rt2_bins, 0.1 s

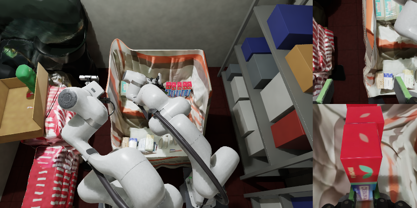R 623 -70 51, -1 -82 -57, -100 1 1, 27. L 350 316 392, 47 0 -88, -1 -100 0, 91. Camera -135 39 1240, 48 -3 -88, -3 -100 1

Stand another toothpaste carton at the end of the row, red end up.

0 127 129 126 128 128 128 255 128 128 128 128 128 128 0
